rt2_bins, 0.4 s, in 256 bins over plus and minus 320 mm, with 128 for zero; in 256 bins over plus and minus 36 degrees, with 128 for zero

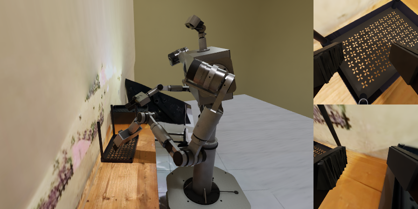R 547 -300 170, 83 37 -42, 40 -91 -2, 61. L 550 78 82, 45 -44 -78, -65 -76 6, 72. Base. Head 0 57. Camera 362 1035 677, -2 -94 -34, -100 2 0

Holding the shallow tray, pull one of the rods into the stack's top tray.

0 128 128 128 128 128 128 43 130 89 116 132 121 107 1 128 128 128 128 128
